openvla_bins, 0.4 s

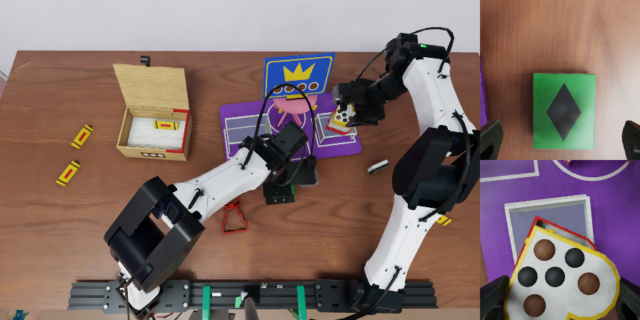R 300 -130 784, -32 26 91, 1 -96 27, 69. L 114 63 745, 35 31 88, 3 94 -35, 79. Camera 793, 1 -35 -94

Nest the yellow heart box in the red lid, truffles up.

126 131 136 130 130 127 75 128 128 128 128 128 128 214
